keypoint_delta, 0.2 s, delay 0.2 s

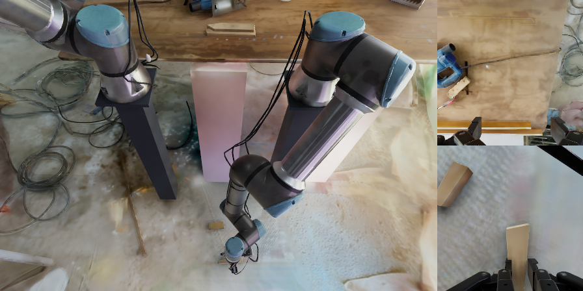R 61 1433 255, 0 100 0, 14 0 -99, 24. L -339 201 1000, 1 89 45, -100 0 3, 88. Camera 607, 0 84 55, 100 0 0

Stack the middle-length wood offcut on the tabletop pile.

R499488500503500476497499523
